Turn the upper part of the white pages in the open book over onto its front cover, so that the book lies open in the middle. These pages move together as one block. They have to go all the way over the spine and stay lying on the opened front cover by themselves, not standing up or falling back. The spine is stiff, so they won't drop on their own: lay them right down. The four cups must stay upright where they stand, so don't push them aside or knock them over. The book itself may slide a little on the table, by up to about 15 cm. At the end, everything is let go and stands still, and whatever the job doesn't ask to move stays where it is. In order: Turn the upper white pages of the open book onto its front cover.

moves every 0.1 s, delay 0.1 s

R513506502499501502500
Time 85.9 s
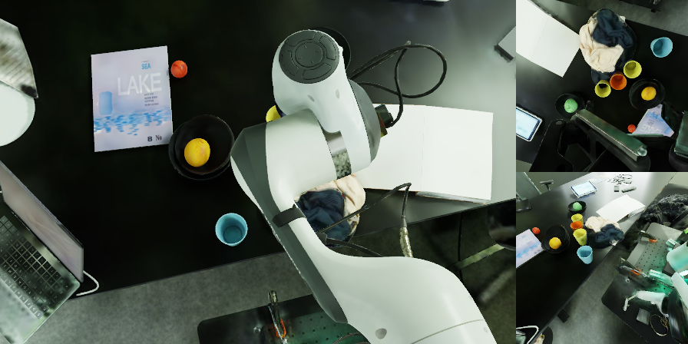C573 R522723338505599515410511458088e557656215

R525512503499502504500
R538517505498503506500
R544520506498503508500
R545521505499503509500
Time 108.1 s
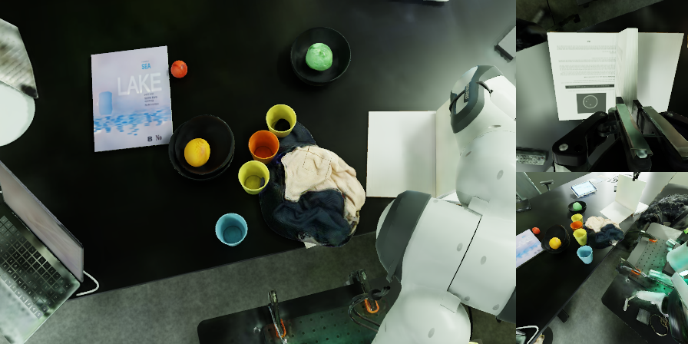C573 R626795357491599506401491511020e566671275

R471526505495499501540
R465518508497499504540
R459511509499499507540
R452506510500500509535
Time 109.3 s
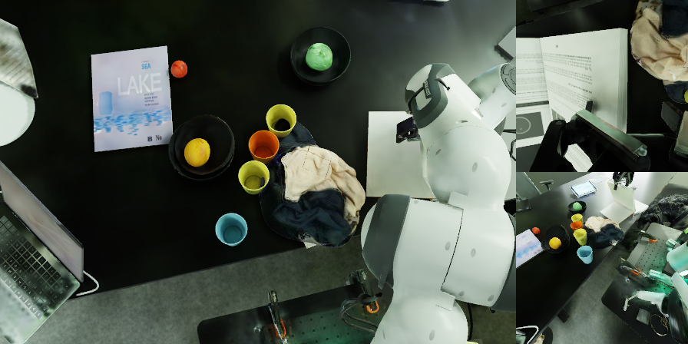C573 R592803360471596502405471511088e562671276

R467529508502499515500
R470535508502498514500
R476534508502498512500
R479540509502498511500
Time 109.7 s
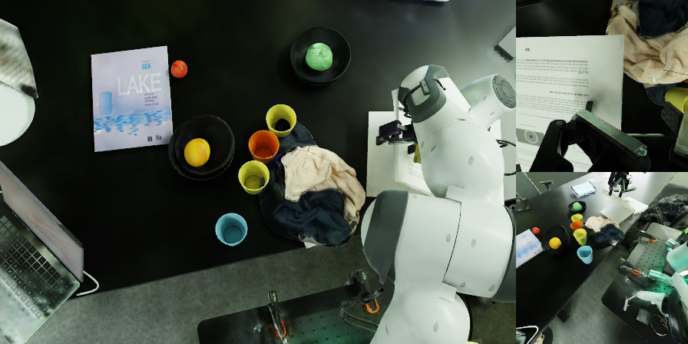C573 R582808360460592503409460511088e563673278

R483542511502499509500
R490535512503499507500
R495535514503499505500
R498534515503499503500
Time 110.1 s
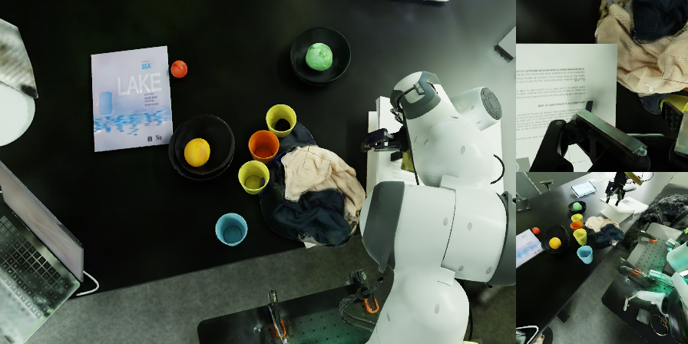C573 R574818358452588502413452511088e563677283

R501531516503500502500
R502530516504500501500
R504528516504500501500
R505526516504500501500
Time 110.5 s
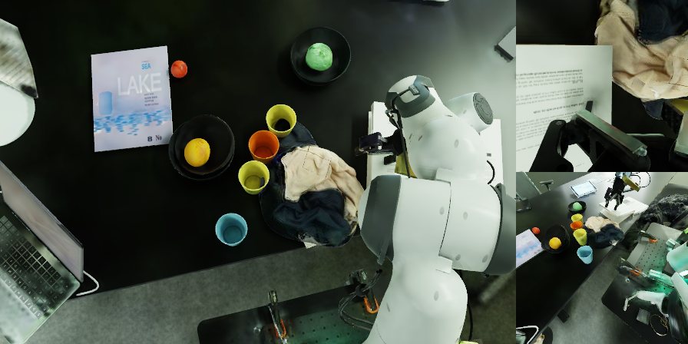C573 R571824359451587502414451511088e564681287

R507521516504500500500
R508520516504500500500
R508520516504500500500
R508520516504500501500
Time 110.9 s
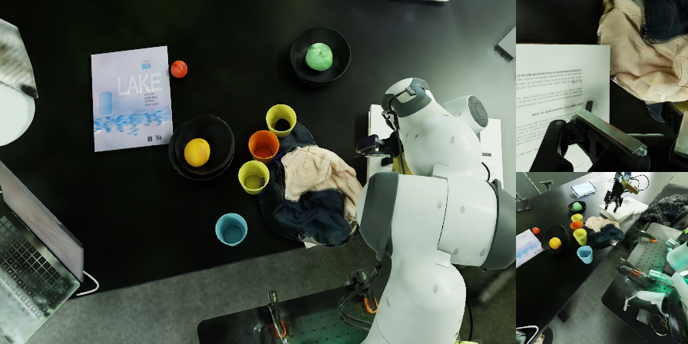C573 R571828359451587502414451511088e564683288

R507521515504500501500
R508520515504500501500
R508517515504500500500
R508515515504500500500
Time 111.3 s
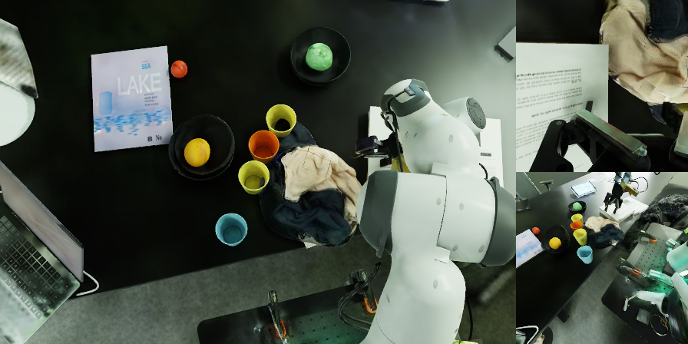C573 R570830359450587502414451511088e564684290

R508512515504500500500
R508511514504500500500
R508511514504500501500
R508511514504500501500
R508511514504500501500
R508511514504500501500
R508511514504500501500
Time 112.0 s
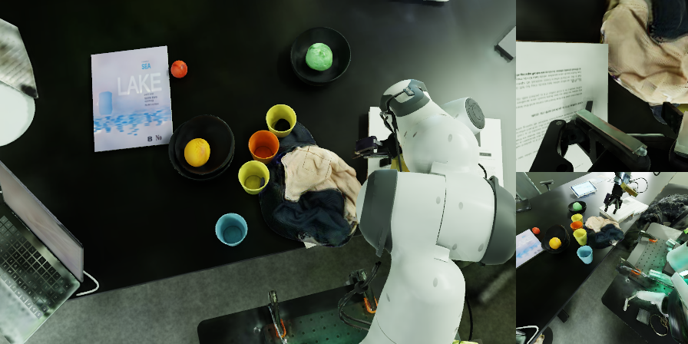C573 R570831359451587502414451510088e564685290

R508511512
R506510508
R505511506
R504511504
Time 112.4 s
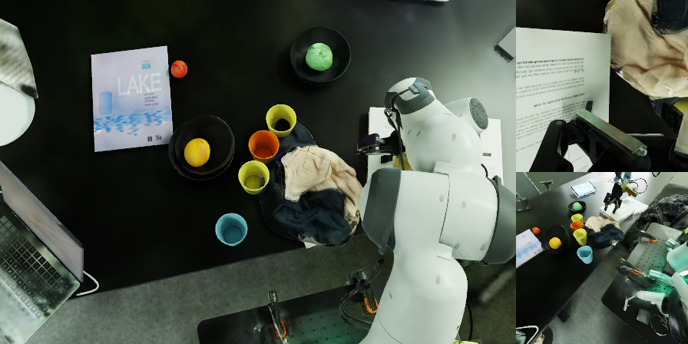C573 R571831362449586505414449509088e565686291

R503511503
R503511502
R503511502
R503511502
R503511502
R503511502
R503511501
R503511501
R503511501
R504499501
R506487501
R515466500
R524445498
R534428494
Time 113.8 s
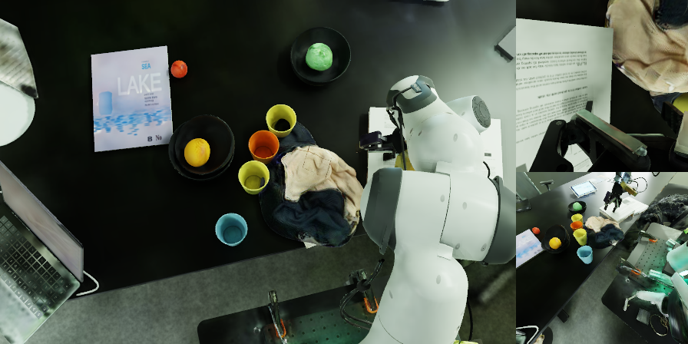C573 R574829363450586506414450508088e566685290

R539417490
R528435489
R524445487497501501500
R521455486496501500500
